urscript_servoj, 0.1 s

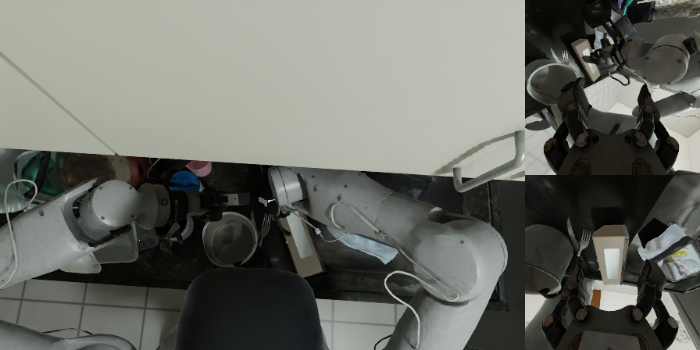R joints -132 78 133 -101 63 32 51, 356 -81 105, -6 -3 -100, 37 -93 1, 99. L joints 127 22 -147 -130 -91 26 -24, 330 52 299, 20 -79 -58, 8 -58 81, 85. Camera 181 -17 1112, 25 2 -97, 7 -100 0
servoj([-2.3101, 1.3692, 2.3190, -1.7672, 1.1023, 0.5599, 0.8978]) # right
rq_move(46) # right
servoj([2.2144, 0.3916, -2.5657, -2.2671, -1.5887, 0.4584, -0.4160]) # left
rq_move(75) # left

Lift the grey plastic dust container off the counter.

servoj([-2.3831, 1.3903, 2.3021, -1.7379, 1.0925, 0.5444, 0.8560]) # right
rq_move(44) # right
rq_move(76) # left
